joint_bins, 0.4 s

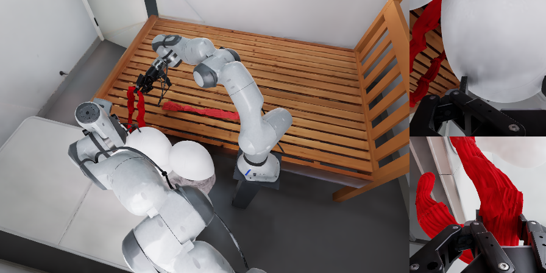R joints -37 56 1 -70 68 91 -37, 702 -498 372, 38 88 -29, 12 27 96, 39. L joints -32 36 -3 -81 0 147 5, 693 -180 478, 40 -31 -87, 61 79 0, 87. Camera 117 213 1290, 13 -50 -86, -97 -26 0

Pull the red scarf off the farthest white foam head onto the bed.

116 99 126 112 142 136 144 0 128 128 128 128 128 128 128 254
